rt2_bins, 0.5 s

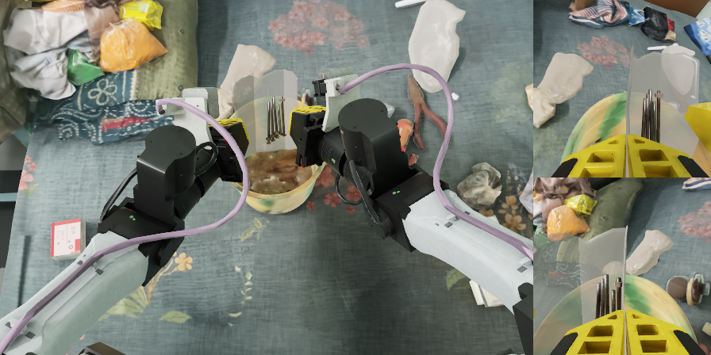R 385 3 173, 72 56 -41, 42 -82 -38, 0. L 362 97 181, 83 -41 -39, -24 -88 41, 0. Camera 1 7 875, 37 6 -93, 3 -100 -5

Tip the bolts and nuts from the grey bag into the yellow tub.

0 128 128 129 129 126 128 255 128 128 129 128 125 127 255
